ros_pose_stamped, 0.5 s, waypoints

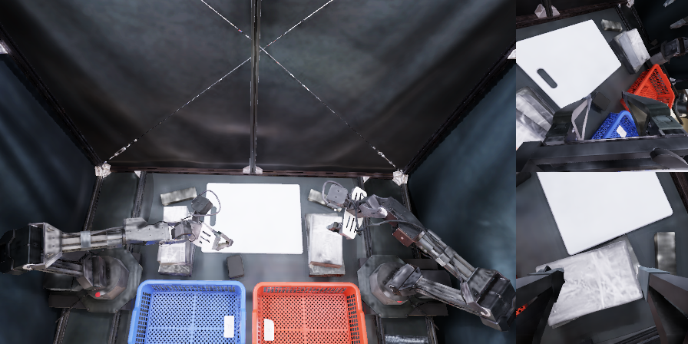R 168 -253 230, 17 43 -89, 93 -37 0, 60. L 109 89 180, 21 -67 -71, -52 -69 50, 60. Camera -211 -1 1255, 46 -2 -89, 1 -100 3
right_pose: {position: {x: 0.1679, y: -0.2534, z: 0.2304}, orientation: {x: -0.804, y: -0.545, z: -0.197, w: 0.134}}
right_gripper: {position: 0.0596}
left_pose: {position: {x: 0.1093, y: 0.0893, z: 0.1796}, orientation: {x: 0.898, y: -0.220, z: 0.196, w: 0.327}}
left_gripper: {position: 0.0596}

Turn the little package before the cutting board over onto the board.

right_pose: {position: {x: 0.1698, y: -0.2514, z: 0.2384}, orientation: {x: -0.805, y: -0.540, z: -0.203, w: 0.137}}
left_pose: {position: {x: 0.1144, y: 0.0794, z: 0.1446}, orientation: {x: 0.960, y: -0.105, z: 0.069, w: 0.250}}
